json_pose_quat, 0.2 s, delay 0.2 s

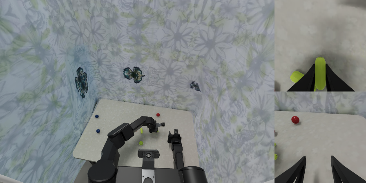R 434 -241 67, 92 -1 -40, -1 -100 -1, 44. L 470 -109 22, 2 -41 -91, -100 0 -2, 17. Camera -121 46 1162, 68 2 -73, 3 -100 1
{"right": {"position": [0.434, -0.241, 0.067], "rotation": [0.002, 0.836, -0.008, 0.549], "gripper": 0.044}, "left": {"position": [0.470, -0.109, 0.022], "rotation": [0.139, 0.691, -0.692, 0.156], "gripper": 0.017}}

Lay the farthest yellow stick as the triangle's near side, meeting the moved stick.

{"right": {"rotation": [0.003, 0.836, -0.008, 0.548], "gripper": 0.045}, "left": {"position": [0.465, -0.109, 0.017], "rotation": [0.145, 0.692, -0.691, 0.150], "gripper": 0.011}}
